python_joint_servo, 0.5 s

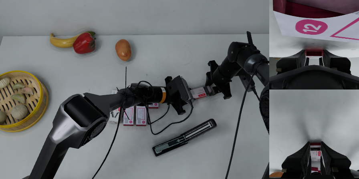R joints 3 122 -82 10 58 71, 391 -242 19, -5 16 -99, -96 -28 0, 32. L joints -42 135 -85 67 -29 -46, 366 -160 17, 24 -81 -54, 96 30 -1, 36. Camera 3 2 830, 43 4 -90, 3 -100 -3
right.servo_j([0.053, 2.136, -1.438, 0.166, 1.009, 1.243])
right.gripper.move(0.032)
left.servo_j([-0.728, 2.360, -1.477, 1.170, -0.508, -0.811])
left.gripper.move(0.036)

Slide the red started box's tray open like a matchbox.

right.servo_j([0.013, 2.147, -1.462, 0.162, 1.027, 1.201])
right.gripper.move(0.030)
left.gripper.move(0.035)
